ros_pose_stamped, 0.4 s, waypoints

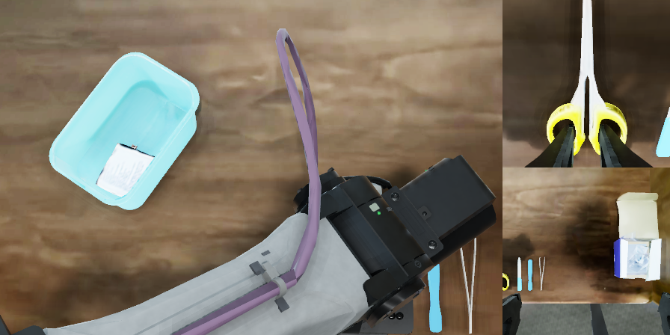R 275 -260 309, 46 -2 -89, -1 -100 2, 90. L 239 -25 13, 0 2 -100, -1 -100 -2, 17. Camera 148 -2 700, 30 8 -95, 2 -100 -8
right_pose: {position: {x: 0.2748, y: -0.2601, z: 0.3092}, orientation: {x: 0.971, y: 0.000, z: 0.239, w: 0.010}}
right_gripper: {position: 0.0896}
left_pose: {position: {x: 0.2393, y: -0.0246, z: 0.0132}, orientation: {x: -1.000, y: 0.006, z: 0.000, w: 0.009}}
left_gripper: {position: 0.0170}

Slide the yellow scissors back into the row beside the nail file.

right_pose: {position: {x: 0.2749, y: -0.2601, z: 0.3094}, orientation: {x: 0.971, y: -0.001, z: 0.240, w: 0.010}}
left_pose: {position: {x: 0.2373, y: -0.0247, z: 0.0152}, orientation: {x: -1.000, y: 0.008, z: 0.003, w: 0.008}}
left_gripper: {position: 0.0122}
